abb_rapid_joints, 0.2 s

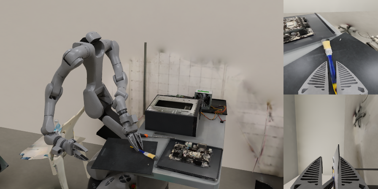R joints -128 2 42 -71 89 -32 59, 209 -525 38, 96 -28 0, 0 0 -100, 52. L joints 55 -17 68 -63 -54 31 45, 478 -337 28, 59 -39 -71, -50 -87 7, 24. Camera 955 -1606 884, -32 88 -34, 94 34 0
T_ROB_R: MoveAbsJ [-127.7,1.6,42.2,-70.8,89.5,-31.8,59.4], vmax, fine, tool0;
T_ROB_R: g_MoveTo 51.6;
T_ROB_L: MoveAbsJ [55.2,-17.0,68.2,-62.7,-54.2,31.4,45.5], vmax, fine, tool0;
T_ROB_L: g_MoveTo 23.5;

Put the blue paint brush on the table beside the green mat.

T_ROB_R: g_MoveTo 52.8;
T_ROB_L: MoveAbsJ [55.0,-16.3,67.0,-66.8,-55.6,34.4,48.0], vmax, fine, tool0;
T_ROB_L: g_MoveTo 19.4;
